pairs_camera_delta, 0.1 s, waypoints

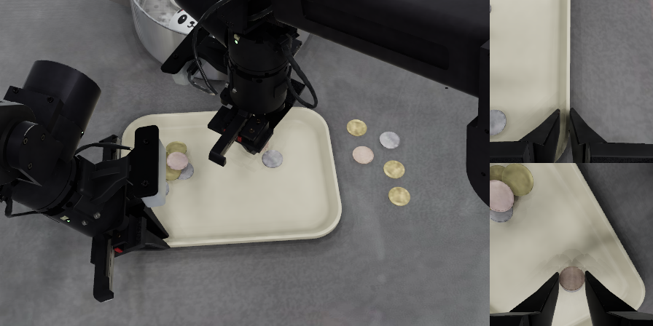R 15 -26 719, 0 52 85, 51 -73 45, 23. L -90 79 662, 53 44 73, 7 83 -55, 9. Camera 620, 0 -55 -84

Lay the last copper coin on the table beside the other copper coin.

R: position x=+2 y=-4 z=-9 rotation rx=+0.0 ry=+0.9 rz=+0.0 grip=-7 | L: position x=+0 y=+0 z=+0 rotation rx=-0.5 ry=+0.0 rz=+0.7 grip=-7
